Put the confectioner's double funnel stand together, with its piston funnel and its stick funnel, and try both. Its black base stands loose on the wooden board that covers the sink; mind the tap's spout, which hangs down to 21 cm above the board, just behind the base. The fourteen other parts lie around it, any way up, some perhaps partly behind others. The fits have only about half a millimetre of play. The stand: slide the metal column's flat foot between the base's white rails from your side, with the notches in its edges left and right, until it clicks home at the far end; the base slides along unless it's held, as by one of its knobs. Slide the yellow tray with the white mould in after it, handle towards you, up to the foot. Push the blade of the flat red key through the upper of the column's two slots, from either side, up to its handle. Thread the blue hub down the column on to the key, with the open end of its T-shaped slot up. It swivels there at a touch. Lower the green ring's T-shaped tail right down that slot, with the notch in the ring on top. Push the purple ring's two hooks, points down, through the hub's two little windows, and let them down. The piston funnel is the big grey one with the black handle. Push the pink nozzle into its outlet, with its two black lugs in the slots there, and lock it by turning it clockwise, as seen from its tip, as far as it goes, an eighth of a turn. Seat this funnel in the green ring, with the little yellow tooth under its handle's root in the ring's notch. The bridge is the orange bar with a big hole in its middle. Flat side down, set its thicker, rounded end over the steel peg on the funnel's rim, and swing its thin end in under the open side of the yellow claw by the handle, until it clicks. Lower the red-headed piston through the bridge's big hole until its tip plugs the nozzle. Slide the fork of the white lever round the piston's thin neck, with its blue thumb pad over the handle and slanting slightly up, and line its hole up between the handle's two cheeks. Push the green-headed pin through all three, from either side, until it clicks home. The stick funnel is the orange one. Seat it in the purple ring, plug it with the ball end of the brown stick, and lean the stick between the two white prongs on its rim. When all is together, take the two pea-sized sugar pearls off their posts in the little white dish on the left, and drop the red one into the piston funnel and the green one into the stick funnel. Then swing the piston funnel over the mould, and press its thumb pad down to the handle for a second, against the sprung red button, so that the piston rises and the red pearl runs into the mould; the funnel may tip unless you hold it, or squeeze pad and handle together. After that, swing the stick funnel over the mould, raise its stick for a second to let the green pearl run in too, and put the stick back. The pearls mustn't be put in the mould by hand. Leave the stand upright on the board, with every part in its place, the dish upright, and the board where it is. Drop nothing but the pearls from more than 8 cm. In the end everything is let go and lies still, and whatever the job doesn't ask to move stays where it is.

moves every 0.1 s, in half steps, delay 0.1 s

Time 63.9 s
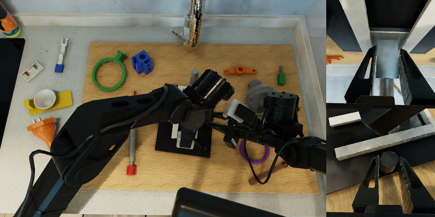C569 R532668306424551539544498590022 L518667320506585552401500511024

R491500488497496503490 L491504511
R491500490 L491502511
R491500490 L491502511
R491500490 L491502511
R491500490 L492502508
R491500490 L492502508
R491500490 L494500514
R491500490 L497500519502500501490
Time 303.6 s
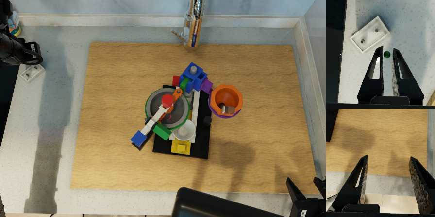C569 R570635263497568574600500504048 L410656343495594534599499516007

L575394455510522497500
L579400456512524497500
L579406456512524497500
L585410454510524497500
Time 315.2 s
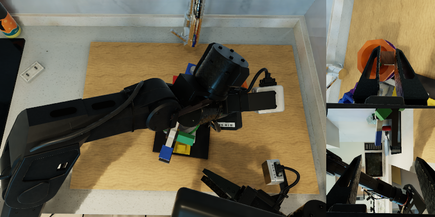C569 R520630264421511560511599495063 L543625306565563542514544411013

L508506514501490502490
L508504514501490502490
L506504509500494500490
L503504503
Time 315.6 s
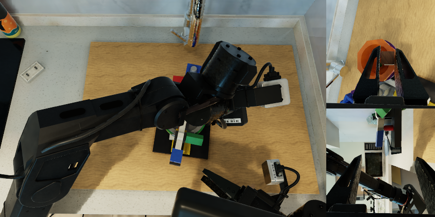C569 R520630264421511560511599495063 L544625308563564545518544412014

L502504501
hold
L501504502
L500504500
L500504500
hold
R476504517502504499500
R455506531502508499500
R461504525
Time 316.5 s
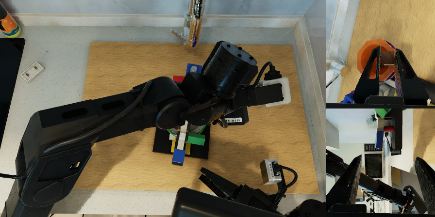C569 R515631267422512562511599494063 L545625308563563545519544412014

R465500524
R466500528
R471502522
R477504521
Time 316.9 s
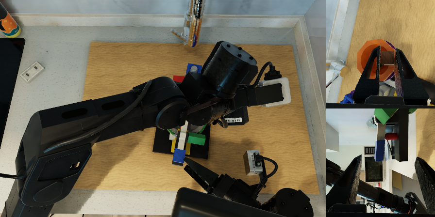C569 R510631271422511562510599495063 L545625308563563545519544412014

R479502522
R479502520
R485502514
R494500510502502499486
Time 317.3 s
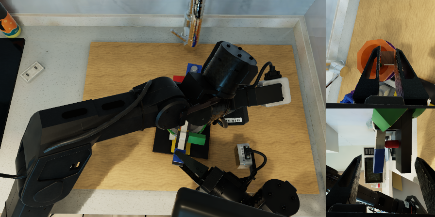C569 R507631273422511562510599495063 L545625308563563545519544412014

R498500507502504499486
R499506504502502499480
R501512502500500500487
R503512503500500500493
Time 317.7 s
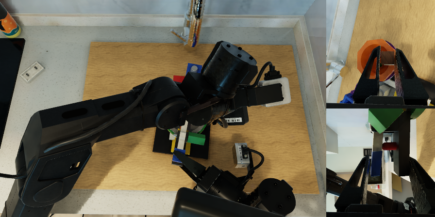C569 R506633274423511563510599495040 L545625308563563545519544412014

R503512503502502499486
R503516503500502500486
R503514503500502500487
R503508503499502498492
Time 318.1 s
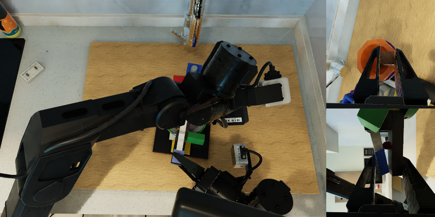C569 R506634274423510563510599496028 L545625308563563545519544412014

R503506503499502498494
R503506503499502498494
R503506503499502498494
R503506503499502498504
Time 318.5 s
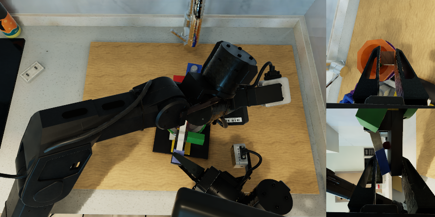C569 R506634274423510563510599496027 L545625308563563545519544412014

R503506503
R503504503
R502504501
R502504501
R502504501
R502504501
R502504501
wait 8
R499492502500500500514
R498482501500500500511
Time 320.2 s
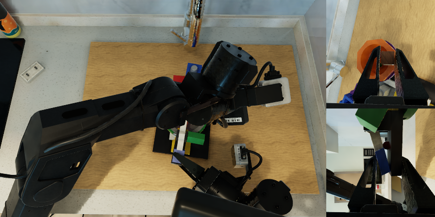C569 R507635274423512563511599495035 L545625308563563545519544412014

R498472501501500502521
R496466499503500503515
R500478494503498503519
R501480487505494505512
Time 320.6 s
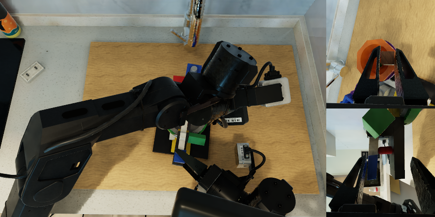C569 R508634275425514565512599493057 L545625308563563545519544412014

R521476469504494505506
R537472455504496505500
R549468445505496505500
R552470440505494505500
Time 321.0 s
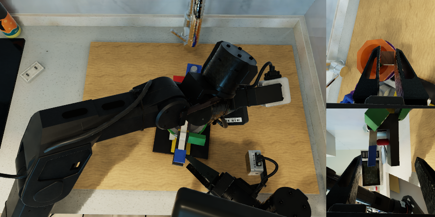C569 R516633269425514565513599493063 L545625308563563545519544412014

R567478451507494481500
R583486461510496460500
R585480477512498451500
R577480487511498447500
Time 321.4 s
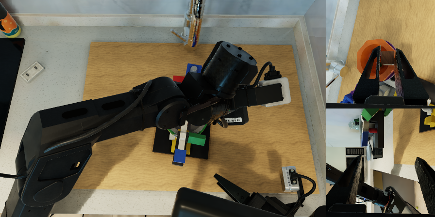C569 R532634261431532565539592496063 L545625308563563545519544412014

R574478496512498445500
R573476503515498442500
R571482503515498440500
R568482506513498441500
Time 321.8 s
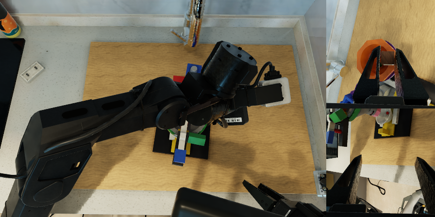C569 R549636261453557567577564500063 L545625308563563545519544412014

R562484508513496441500
R558484509513496441500
R552486509512496445500 L489498484500514500490
R544488509512496451500 L479498468502526499490
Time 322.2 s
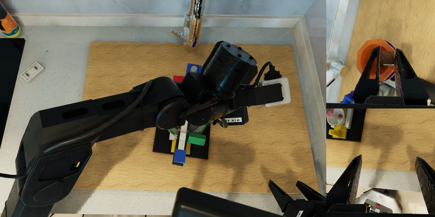C569 R567637262488569571599515503063 L544625306566563542513545412014

R529490509509496466500 L468496459500532500490
R516494506506496478500 L464496458498534501490
R502490506506496490500 L458496460498534499490
R488492503504494501500 L454498461498532501490
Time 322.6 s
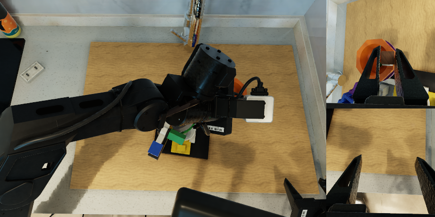C569 R572637263500569573600497502063 L538625298574563524491545411014

R486490504504494505500 L449498466498532501490
R486490504504494505500 L448498469498532501490
R486488504504496505500 L444498476498532501490
R484488502504496505500 L442498478498532501490
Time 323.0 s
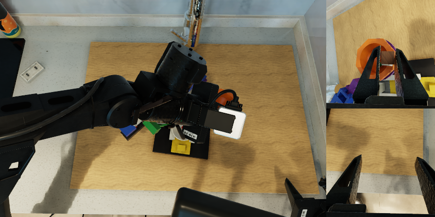C569 R572637263499569573600497503063 L529625292578562505470544416014

R488490501504496505500 L441496487500530500490
R492494502 L440494492501530502490
R499494502 L441498495499530502490
L444500501499528502490
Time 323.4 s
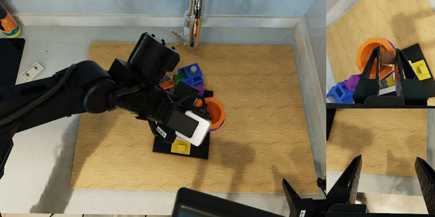C569 R570636263497568573600499505063 L519625289577562488452545424014

L450502507499526502490
L455502510498522501490
L464504512498518501490
L468504511499514502490
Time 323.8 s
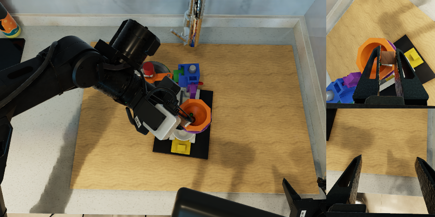C569 R570636263497568573600499505063 L510625289574562473438545435013

L482504509499506502490
L494504508
L500504506
L497504505
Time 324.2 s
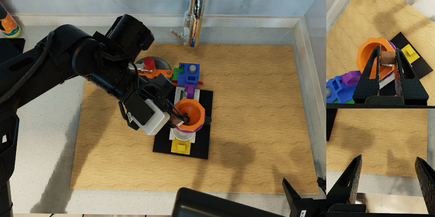C569 R570636263497568573600499505063 L509625290573562470437544436013

L497502505
L497502505
L497502505
L499502504
L499500504
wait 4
L497486497
L494472491
L494462487
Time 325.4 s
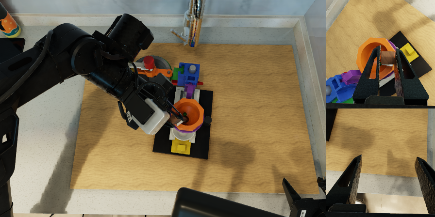C569 R570636263497568573600499505063 L507624290572564471436542435014

L495454483498502494490
L500462484498504492490
L503476487498504492490
L505484488498504494490
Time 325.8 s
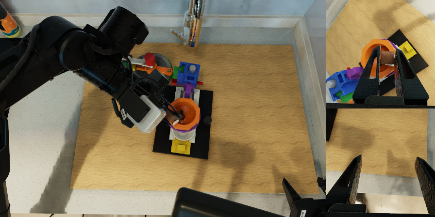C569 R570636263497568573600499505063 L506621290572564472437543435014

L505486488498504494490
L505488488498502494490
L505488488496502495490
L503490489
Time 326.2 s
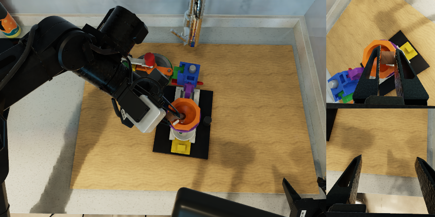C569 R570636263497568573600499505063 L506620289573563472438544435014

L502494493
L503496497
hold
hold
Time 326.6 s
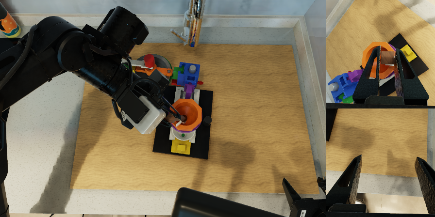C569 R570636263497568573600499505063 L507619289573562471437544435014

hold
L503512503
L504522507
L502524508
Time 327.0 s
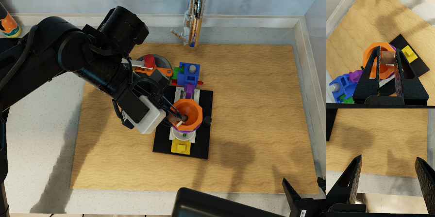C569 R570636263497568573600499505063 L507619289574561471438545436014

L502524508
L504522507
L504522507
L502518506
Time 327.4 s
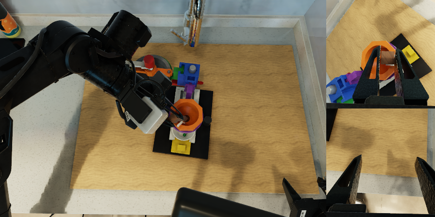C569 R570636263497568573600499505063 L508622290574561471438544436014

L501518504
L501520504
L499518504
L499512502
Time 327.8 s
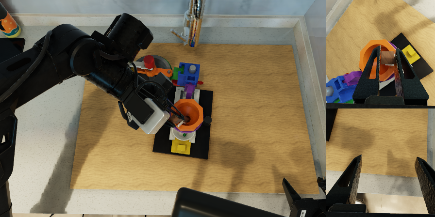C569 R570636263497568573600499505063 L509624290574561471438544436014

L499512504
L499510504
L499510504
L499510504
L499510504
L499510502
L499508502
L499508502
L499508502
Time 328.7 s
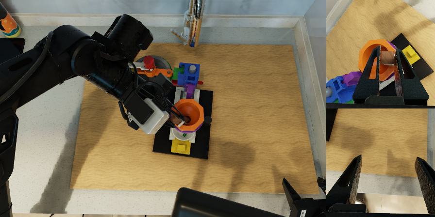C569 R570636263497568573600499505063 L509624290574560470438545436014

L499508502
L499506502501500504518
L499506502501500504518
L500504500501500502514
L501490496
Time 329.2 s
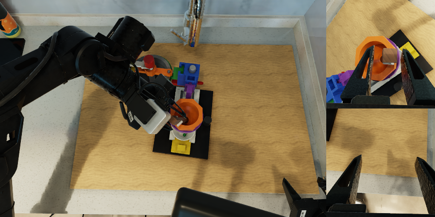C569 R570636263497568573600499505063 L509628291572563471437542435030

L499486496
L499488498
L500492500
hold
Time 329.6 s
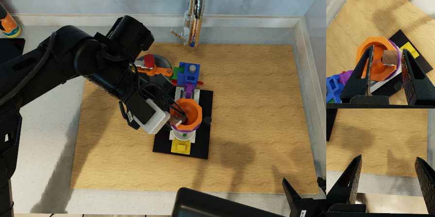C569 R570636263497568573600499505063 L508626291572563471437543435030

hold
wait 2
L486488504
L474476509
L453462519499494498500
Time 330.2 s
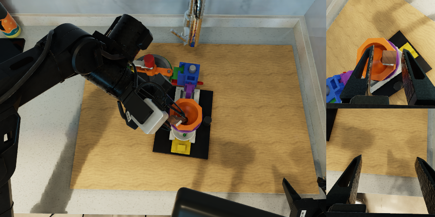C569 R570636263497568573600499505063 L506624291572562470436543436030

L438454525499488498500
L425472522493466498500
L420490518488446495500
L412504505486436495507
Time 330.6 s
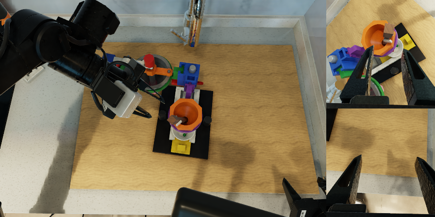C569 R570636263497568573600499505063 L494620296579559482453540421030

L411502499486434495507
L414506497488434495506
L417512498489432497500
L420516497489432497500
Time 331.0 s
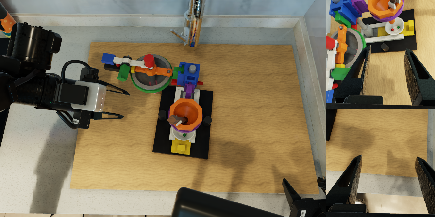C569 R570636263497568573600499505063 L476623298581556519504527404038

L423516498489432497500
L422518496488432495506
L424520496488432495506
L426524495487432497506
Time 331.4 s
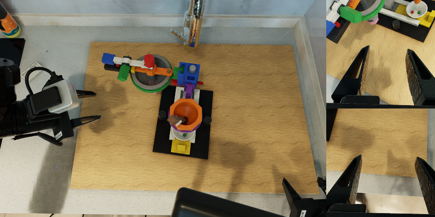C569 R570636263497568573600499505063 L462626298568557546545517412043

L428524495486434495500
L429524497486434495500
L429526497484432496500
L438524494486440495500
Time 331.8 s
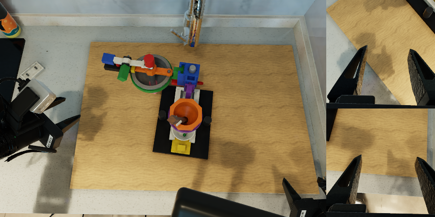C569 R570636263497568573600499505063 L448631299542562567582505443046

L446522494486446495500
L457518495489458497500
L470518496491470498500
L484512496494484500500
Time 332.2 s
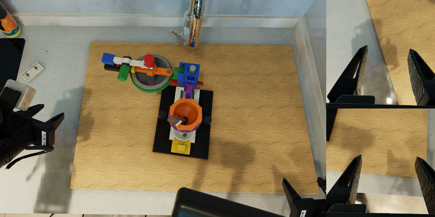C569 R570636263497568573600499505063 L438635298521566572596500472046

L497508497
L499504498
hold
hold
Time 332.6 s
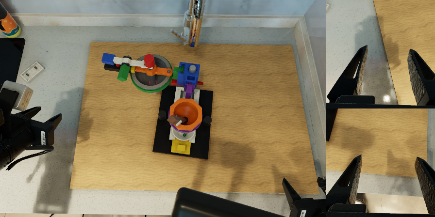C569 R570636263497568573600499505063 L438635298520567571596500474046

hold
hold
hold
hold
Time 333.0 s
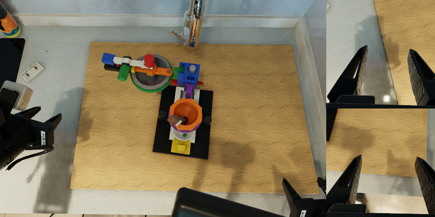C569 R570636263497568573600499505063 L438635298519567571597500474046

hold
hold
hold
hold
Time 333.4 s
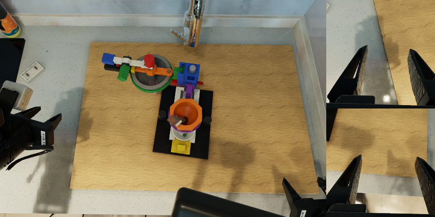C569 R570636263497568573600499505063 L438635298519567571597500474046

hold
hold
hold
hold
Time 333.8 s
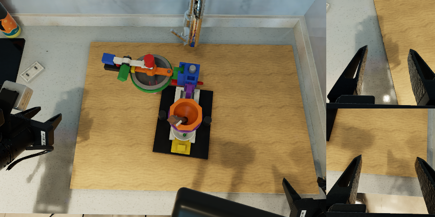C569 R570636263497568573600499505063 L438635298519567571597500474046

done
